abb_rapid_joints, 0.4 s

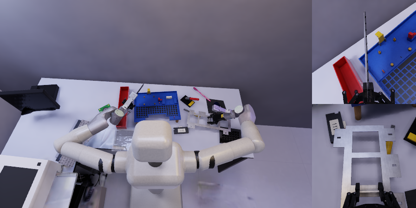R joints 73 73 -107 -60 49 -23 68, 380 -435 74, 15 63 -76, 97 -23 0, 38. L joints -63 68 74 -127 -80 41 35, 481 171 212, 79 -22 -58, -48 -80 -35, 4. Camera -182 1 1288, 51 -1 -86, -3 -100 0
T_ROB_R: MoveAbsJ [73.3,72.9,-106.7,-60.0,49.4,-22.7,67.9], vmax, fine, tool0;
T_ROB_R: g_MoveTo 38.0;
T_ROB_L: MoveAbsJ [-63.1,68.3,74.1,-126.7,-79.7,41.2,35.0], vmax, fine, tool0;
T_ROB_L: g_MoveTo 4.2;

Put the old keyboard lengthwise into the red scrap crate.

T_ROB_R: MoveAbsJ [73.2,72.9,-106.8,-60.0,49.3,-22.6,67.9], vmax, fine, tool0;
T_ROB_R: g_MoveTo 0.0;
T_ROB_L: MoveAbsJ [-60.5,74.3,63.5,-112.8,-99.2,41.2,23.5], vmax, fine, tool0;
T_ROB_L: g_MoveTo 0.0;
